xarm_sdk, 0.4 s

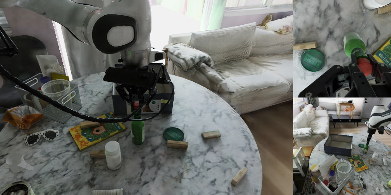R 642 -197 169, -3 -4 -100, -34 94 -3, 24. Camera 243 -503 576, 68 45 -58, 57 -82 2
arm.set_servo_cartesian([642.1, -197.1, 169.4, -178.5, -2.3, -160.2])
arm.set_gripper_position(232)

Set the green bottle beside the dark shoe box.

arm.set_servo_cartesian([647.5, -195.1, 158.7, -180.1, -0.6, -159.1])
arm.set_gripper_position(0)
